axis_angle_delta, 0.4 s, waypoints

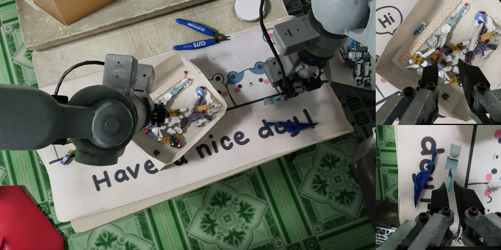R 476 -196 85, -14 11 -98, 91 40 -9, 10. L 439 63 97, 37 -16 -91, -16 -98 11, 22. Camera 131 -9 980, 30 1 -95, 2 -100 0

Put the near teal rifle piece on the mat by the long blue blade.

right position: -0.1 -3.1 -2.0; rotation: 0.10 0.00 -1.00 1.3; gripper: 0.0
left position: 2.8 -5.3 -0.4; rotation: -0.30 0.01 0.95 7.7; gripper: 2.3
